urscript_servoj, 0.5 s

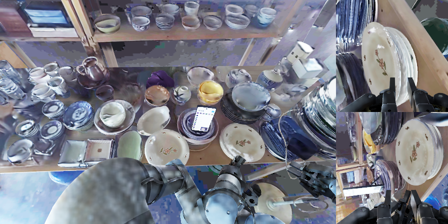R joints -156 -72 -143 -76 151 -20, 186 -470 186, 72 53 -46, -42 -20 -89, 28. L joints -154 -124 -121 25 107 76, 246 -319 78, 59 -53 -61, -45 41 -79, 19. Camera 75 -7 751, 53 -5 -85, -4 -100 3
servoj([-2.7189, -1.2592, -2.4997, -1.3319, 2.6317, -0.3523]) # right
rq_move(172) # right
servoj([-2.6821, -2.1651, -2.1073, 0.4427, 1.8629, 1.3213]) # left
rq_move(201) # left

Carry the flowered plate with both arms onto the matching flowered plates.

rq_move(173) # right
servoj([-2.6492, -2.2481, -2.0236, 0.4471, 1.8319, 1.3358]) # left
rq_move(200) # left
